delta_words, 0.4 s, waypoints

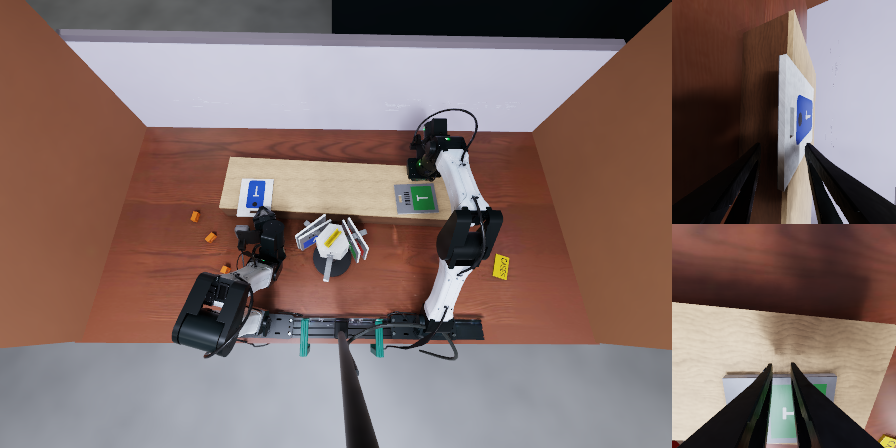R 285 787 461, -1 97 24, 100 -1 6, 20. L -232 813 323, -37 41 83, -1 -90 44, 44. Camera 896, 1 94 34, 100 -1 0

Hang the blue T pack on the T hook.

R left 1 tipaway 0 open 1 L right 1 up 1 away 1 tipaway 0 close 5
